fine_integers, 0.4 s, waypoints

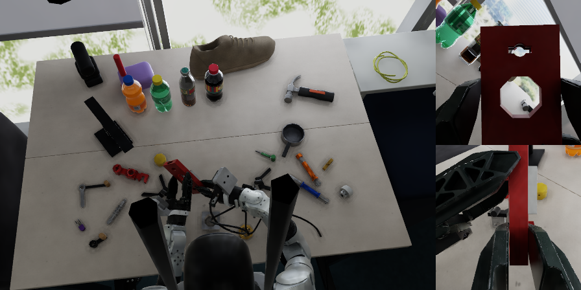R 303 42 130, 45 82 -36, 84 -52 -16, 14. L 327 95 144, 97 -15 19, -24 -61 76, 64. Camera -27 12 1047, 44 -3 -90, -8 -100 -1
30264,4220,13025,-19381,-9389,-12059,1395,32705,9498,14438,15200,5840,17106,6395

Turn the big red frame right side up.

30263,4223,12987,-19392,-9379,-12057,0,32707,9508,14445,15197,5843,17116,7534
